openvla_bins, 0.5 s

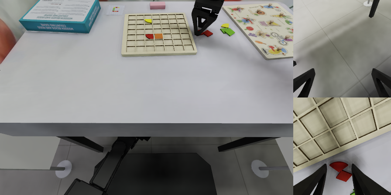R 171 -225 420, -1 49 87, 42 -79 45, 44. L -15 124 678, 37 -28 88, 83 54 -18, 99. Base. Camera 274, -1 -49 -87

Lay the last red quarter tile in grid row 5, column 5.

128 131 133 129 128 129 72 128 128 128 128 128 128 252 128 128 128
